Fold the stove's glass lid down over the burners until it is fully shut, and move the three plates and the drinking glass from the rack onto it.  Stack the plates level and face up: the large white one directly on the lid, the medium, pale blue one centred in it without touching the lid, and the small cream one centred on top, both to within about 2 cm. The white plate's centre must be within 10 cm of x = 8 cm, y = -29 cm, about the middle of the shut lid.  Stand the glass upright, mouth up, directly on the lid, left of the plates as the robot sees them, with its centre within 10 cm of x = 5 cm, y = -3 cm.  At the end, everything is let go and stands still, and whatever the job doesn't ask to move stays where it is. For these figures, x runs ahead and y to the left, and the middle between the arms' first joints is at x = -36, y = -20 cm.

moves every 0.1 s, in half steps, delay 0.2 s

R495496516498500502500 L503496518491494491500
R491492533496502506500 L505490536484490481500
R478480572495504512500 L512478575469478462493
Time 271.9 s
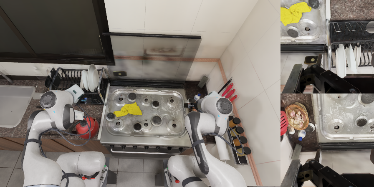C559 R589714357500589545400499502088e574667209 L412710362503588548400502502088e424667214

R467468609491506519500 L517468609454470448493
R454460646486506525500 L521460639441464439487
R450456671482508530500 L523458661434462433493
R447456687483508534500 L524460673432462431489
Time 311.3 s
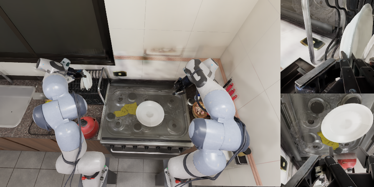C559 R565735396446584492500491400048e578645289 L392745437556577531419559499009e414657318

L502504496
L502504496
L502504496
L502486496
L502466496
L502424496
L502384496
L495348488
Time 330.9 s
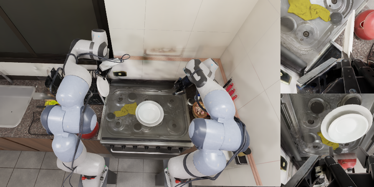C559 R565735396446584492500491400048e578645289 L444717406493596474434476429005e430650307

L590532495464396521495
L590538495461394517495
L586542493459396513495
L581544489459396511495
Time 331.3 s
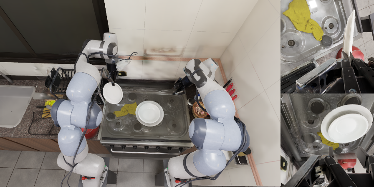C559 R565735396446584492500491400048e578645289 L461722398503588453477455414005e434655315

L577548486459398509495
L572552478458400505495
L576570470460396499495
L581582461459390495495
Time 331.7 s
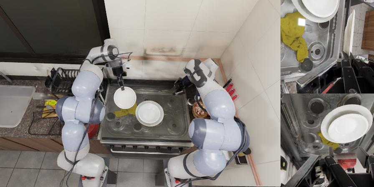C559 R565735396446584492500491400048e578645289 L477730393529575441518435426005e434657320

L580596449461386489495
L577602438463386485495
L573608430466386483495
L568612426468390480495
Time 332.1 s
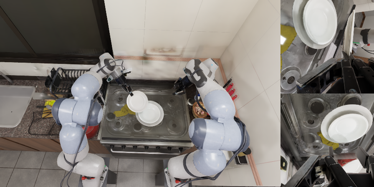C559 R565735396446584492500491400048e578645289 L494745388566559453541420457005e433654314

L559610433471406484495
L550606444477422488495
L530592470486450495495
L518578495492472499495
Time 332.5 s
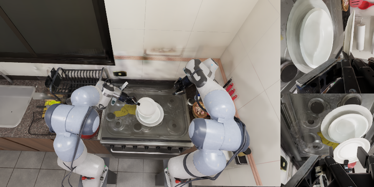C559 R565735396446584492500491400048e578645289 L506763377589543486543410494005e433649306

L509552517498488500495
L507538532500494500495
L507524536
L507512536
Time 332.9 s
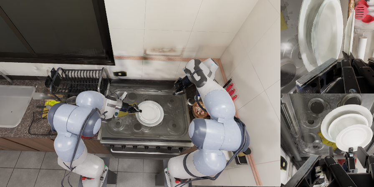C559 R565735396446584492500491400048e578645289 L508773372590542495542409502005e434650306

L507504536
L507500534
L507500532
L506502528
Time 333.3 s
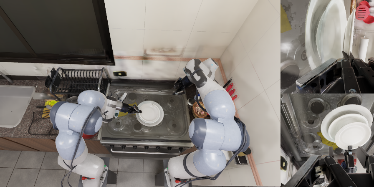C559 R565735396446584492500491400048e578645289 L508775373590542495543409502005e435651308

L504502520
L501502510
L498502504
hold
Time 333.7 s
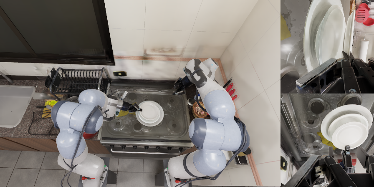C559 R565735396446584492500491400048e578645289 L509775377590542496543409501005e435652310

L500496496
L500496496
L500494496
L500496496
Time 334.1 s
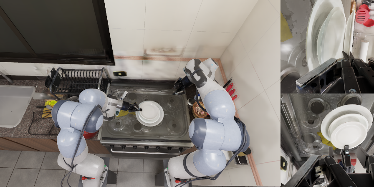C559 R565735396446584492500491400048e578645289 L509776377590542496542409502005e435652311

L500496496
L500496496
L500496496
L498496498
L498496498
L498496498
L498496496
L498496496
L498498496
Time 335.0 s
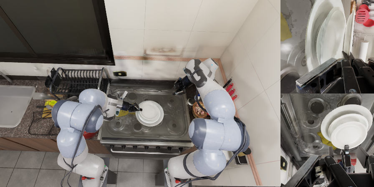C559 R565735396446584492500491400048e578645289 L509775377591542496542409502005e435652310

L498500496
L498500494
L498502494
L498500496
hold
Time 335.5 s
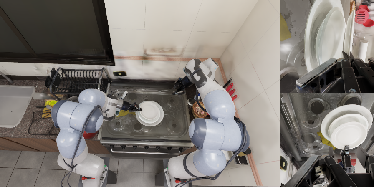C559 R565735396446584492500491400048e578645289 L509775377591542496542409502005e435652310

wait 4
L502516498498500502495
L504528496496500504495
L506538496496500504495
L508544497494500504495
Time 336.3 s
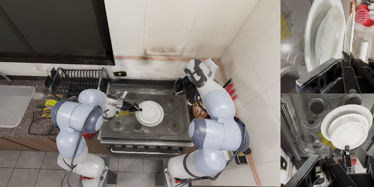C559 R565735396446584492500491400048e578645289 L509775376590542496543410502005e435652310

L510546501
L510544503
L513536507
L513528511
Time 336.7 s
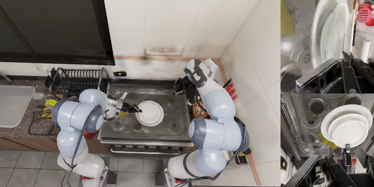C559 R565735396446584492500491400048e578645289 L508779375590543495544410505005e436652311

L513522513502500502514
L513520515502500502511
L515518515502500502511
L513518511
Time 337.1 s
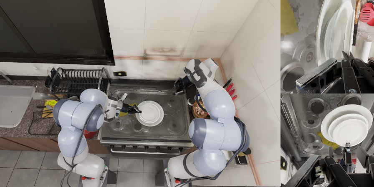C559 R565735396446584492500491400048e578645289 L508780374590544495544410505013e436653312

L511516507
L506512505
L502506504
L500506500
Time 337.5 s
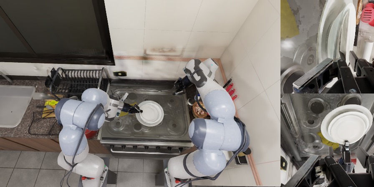C559 R565735396446584492500491400048e578645289 L510781376589544494545411505016e437654314

L498506498
L498506498
L498506498
L498506498
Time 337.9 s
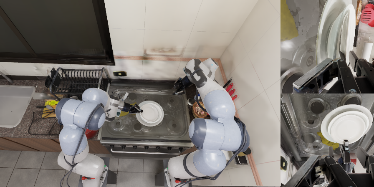C559 R565735396446584492500491400048e578645289 L510781376590544495544411505016e437654314

L496506496
L496506496
L482504497
L468504497
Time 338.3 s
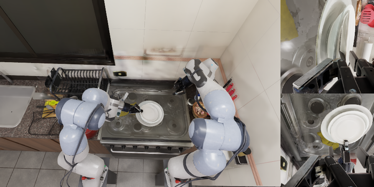C559 R565735396446584492500491400048e578645289 L511781376590544495544410505016e437654314

L452500498
L436498499
L425496496
L419492492
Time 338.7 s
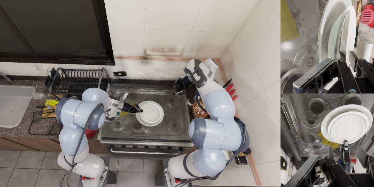C559 R565735396446584492500491400048e578645289 L509782377590544496544410505016e436654314

L431482486
L448464482500506498500
L474448482500508496496
L490436479500508496500
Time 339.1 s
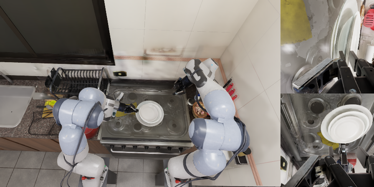C559 R565735396446584492500491400048e578645289 L500784379589546498546411506016e434654314

L502440478500508496484
L510450475498508498488
L508460473496506498489
L502468474494506498500
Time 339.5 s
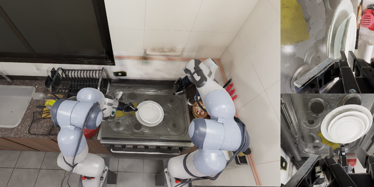C559 R565735396446584492500491400048e578645289 L500780379589545499545411503002e434653313

L496472478494504498500
L492472481494504498500
L493470483494504498500
L493470483494504498500
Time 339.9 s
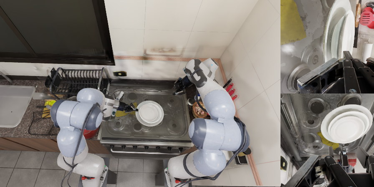C559 R565735396446584492500491400048e578645289 L501780378589545498545411502000e434652312

L493472483494504500500
L491478487
L491484493
L494494496
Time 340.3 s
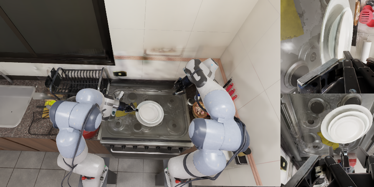C559 R565735396446584492500491400048e578645289 L501777377589545495545411504000e433651310

L496502500
L498506502
L500506504
L502506504
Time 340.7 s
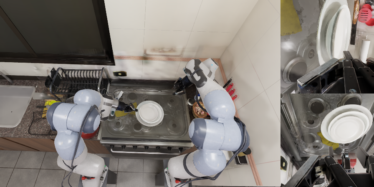C559 R565735396446584492500491400048e578645289 L500775376589545495545411504000e432650308

L502506504
L502506504
L502506504
L502506504
L502504504
L502504506
L502502506
L502500506
hold
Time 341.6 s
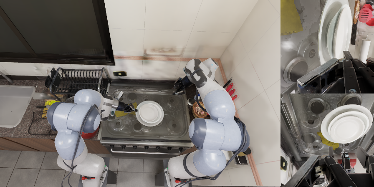C559 R565735396446584492500491400048e578645289 L500776376589545495545411505000e432651309

hold
hold
hold
hold
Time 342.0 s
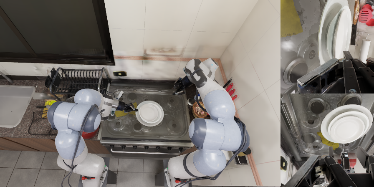C559 R565735396446584492500491400048e578645289 L501776376589544495545411505000e433651309

L512506499502500506500
L522514502503502512500
L532522503506502520500
L539528507506500524500
L533530505504500520500
L520530504501498514500
L510530505501496508500
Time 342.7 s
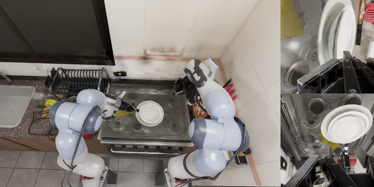C559 R565735396446584492500491400048e578645289 L505778376586551494552414501000e435651309

L505532508498494506500
L509530507500494504500
L517526509500494504500
L521522508502494504500
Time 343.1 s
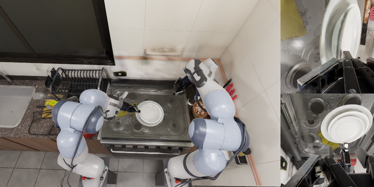C559 R565735396446584492500491400048e578645289 L506782376584553493553415501000e436652310

L523524506502494504500
L523526506502494504500
L521526506502492504500
L515524509502492504500
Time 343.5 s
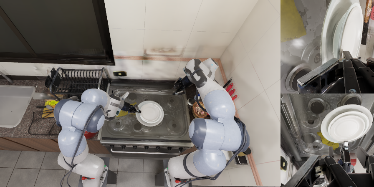C559 R565735396446584492500491400048e578645289 L508783376584553492553415501000e437653312

L511522507502492504500
L507500507504492504500
L505482508504492504500
L503458508504492504500
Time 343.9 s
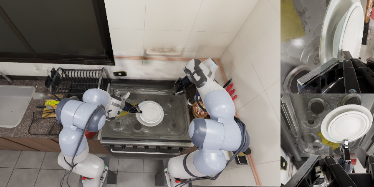C559 R565735396446584492500491400048e578645289 L510784376584553492553416501000e438653312

L498436506504492504500
L476404504502492504500
L452382498500494504500
L417362493502496506500
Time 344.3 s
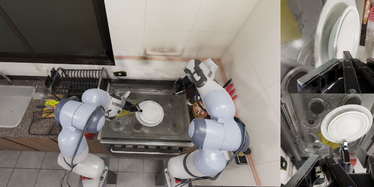C559 R565735396446584492500491400048e578645289 L510778378585553494553415501000e436651308

L393346487504496504500
L374358484509496507514
L366378483513496511500
L362406483519498516513
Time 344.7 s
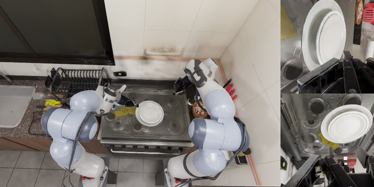C559 R565735396446584492500491400048e578645289 L497759381583556494556417498000e430646295

L360426485524500520500
L353442488528502526509
L345448492532502529509
L337452495537504531520
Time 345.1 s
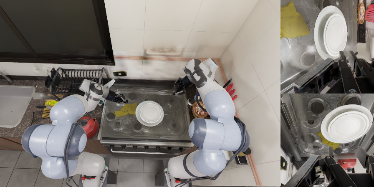C559 R565735396446584492500491400048e578645289 L475747381576565500565425488013e423642279

L331454500541504531511
L330458502545506532520
L330460504547506532511
L332462506547506534520
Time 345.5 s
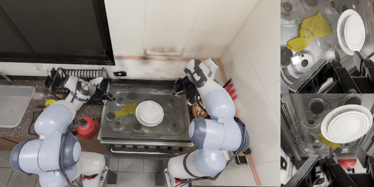C559 R565735396446584492500491400048e578645289 L448741383563577510576440475033e421642268

L334462507545506534511
L340468507543504533520
L346474506539500531511
L354484504534494525520
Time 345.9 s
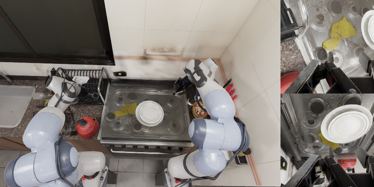C559 R565735396446584492500491400048e578645289 L420737384550583525584461462053e420643260

L362492501530490524511
L357504498526480520511
L353514496521472516500
L347538488515456507500
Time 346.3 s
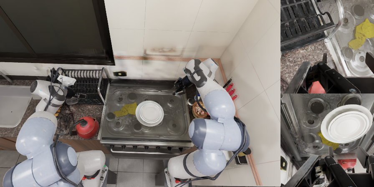C559 R565735396446584492500491400048e578645289 L396736385538584539590477463073e420643258

L342560487508442499500
L348580486501428490500
L355594490497418482500
L378600500494422480500
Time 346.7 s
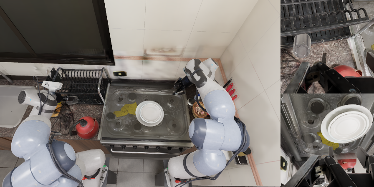C559 R565735396446584492500491400048e578645289 L372742382524583550597480486074e419643261

L397600510492430481500
L434590529495452486500
L462578545497468492500
L480556550502482498500
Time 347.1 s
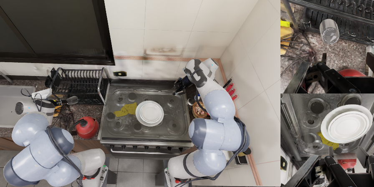C559 R565735396446584492500491400048e578645289 L356758380515583553593471520074e415643272

L490540547504490502500
L493520533504494504500
L492504521504496504500
L491494515506496504500
